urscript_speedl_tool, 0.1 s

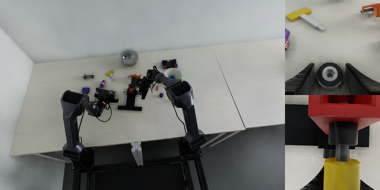R -27 972 543, -33 94 2, 7 0 100, 15. L -234 980 546, 24 51 82, 96 0 -28, 42. Camera 998, -1 88 47, 100 1 0

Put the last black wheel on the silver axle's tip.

speedl(in_tool([0.000, 0.000, 0.000, 0.00, 0.00, 0.00]), a=5) # right
rq_move(255) # right
speedl(in_tool([0.023, -0.002, -0.064, -0.02, 0.01, -0.01]), a=5) # left
rq_move(133) # left
